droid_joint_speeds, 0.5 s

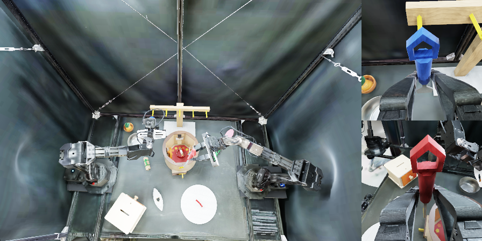R joints -26 -25 21 62 47 -68, 37 -67 398, -28 91 -32, 96 30 1, 17. L joints 14 1 20 -114 -70 77, 265 143 238, 87 0 -49, 0 -100 0, 17. Camera -204 -17 1252, 44 0 -90, 3 -100 1

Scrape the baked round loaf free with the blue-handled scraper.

[-0.27, 0.19, -0.14, 0.10, -0.01, -0.11, 1.00, -0.03, -0.02, -0.03, -0.02, -0.05, 0.04, 1.00]
